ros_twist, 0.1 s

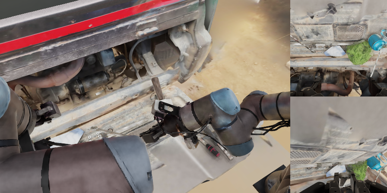R 354 97 203, 39 66 -65, -46 75 48, 24. L 374 375 442, 52 1 -85, -2 100 0, 88. Camera -5 284 880, 57 -32 -76, -48 -88 0

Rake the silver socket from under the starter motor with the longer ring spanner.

right_twist: {linear: {x: 0.008, y: 0.001, z: -0.001}, angular: {x: 0.00, y: 0.01, z: -0.02}}
right_gripper: {position: 0.000}
left_twist: {linear: {x: 0.000, y: 0.000, z: 0.000}, angular: {x: 0.00, y: 0.00, z: 0.00}}
left_gripper: {position: 0.088}
